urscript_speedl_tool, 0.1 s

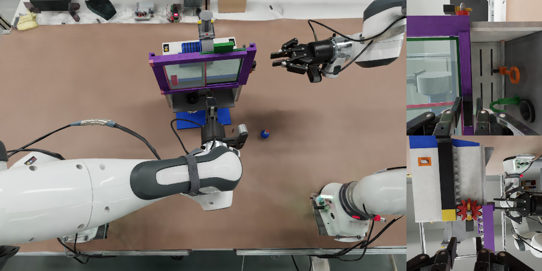R 239 570 483, -99 6 -12, 12 -2 -99, 28. L 15 613 362, -8 10 99, 1 99 -10, 21. Camera 935, -1 94 35, 100 1 0

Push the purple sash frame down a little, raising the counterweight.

speedl(in_tool([0.003, -0.004, 0.001, 0.00, 0.00, 0.00]), a=5) # right
rq_move(173) # right
speedl(in_tool([-0.006, 0.136, 0.036, -0.09, -0.03, -0.02]), a=5) # left
rq_move(194) # left
